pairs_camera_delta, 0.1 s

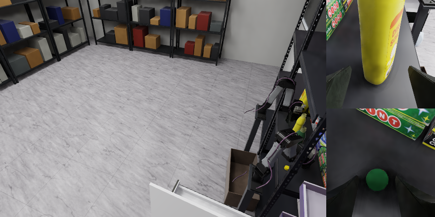R 1048 404 1514, 90 27 36, 13 61 -78, 56. L 1103 144 1721, -35 58 -74, -94 -23 26, 87. Camera 1267, 0 -79 -61

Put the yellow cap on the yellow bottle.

R: position x=+0 y=-7 z=-7 rotation rx=+0.0 ry=+0.2 rz=-0.1 grip=+1 | L: position x=+0 y=+0 z=+0 rotation rx=+0.0 ry=-0.1 rz=-0.1
